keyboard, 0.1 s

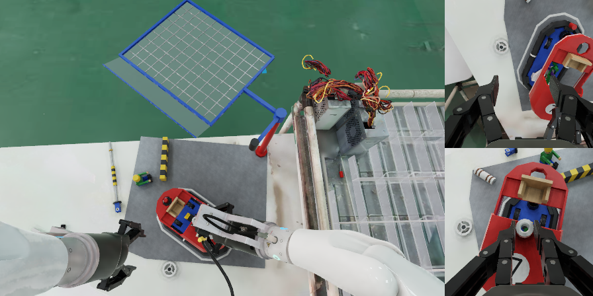R -38 728 62, -62 76 21, 33 0 94, 23. L -165 642 -10, 10 99 3, 23 -5 97, 63. Camera 918, 4 94 34, 100 -4 0

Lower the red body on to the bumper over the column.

R> f3 x23
